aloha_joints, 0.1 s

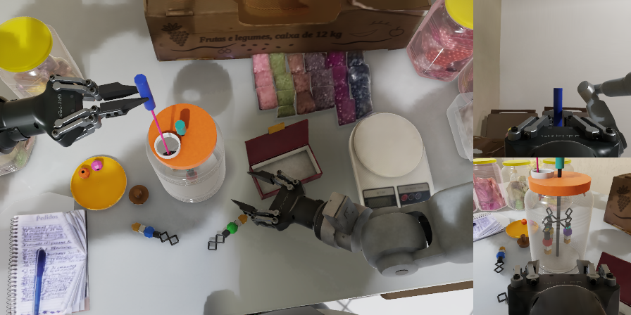R joints 7 33 -101 132 60 5 35, 330 0 119, 56 67 -48, 77 -64 0, 59. L joints 50 -21 -13 -101 -76 5 71, 388 127 437, -1 -99 11, -100 1 1, 13. Camera 100 53 980, 32 -6 -95, -17 -99 0
[0.869, -0.366, -0.226, -1.763, -1.327, 0.082, 1.238, 0.13, 0.126, 0.583, -1.756, 2.311, 1.047, 0.091, 0.619, 0.58]

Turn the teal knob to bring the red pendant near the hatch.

[0.869, -0.366, -0.227, -1.764, -1.327, 0.082, 1.238, 0.00, 0.283, 0.509, -1.734, 2.327, 1.117, -0.005, 0.410, 0.29]
